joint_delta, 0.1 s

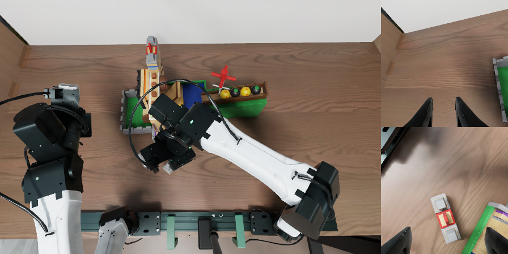R joints 54 107 98 -66 -22 -67, 193 117 194, -17 41 -89, 84 53 9, 59. L joints 17 54 53 -29 -4 25, 301 361 302, 80 33 -50, 13 -91 -38, 20. Camera 60 37 806, 34 2 -94, 0 -100 -2

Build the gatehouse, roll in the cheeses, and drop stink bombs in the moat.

R542572577437580425501 L525490479504533543499
